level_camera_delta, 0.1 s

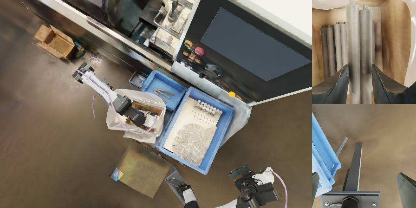R 416 994 -230, 36 89 30, 62 2 -78, 87. L -58 1119 60, 58 77 -25, -34 -5 -94, 25. Camera 1299, 0 99 14, 100 0 0

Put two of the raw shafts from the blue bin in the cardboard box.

R500500500 L496529506507495506475
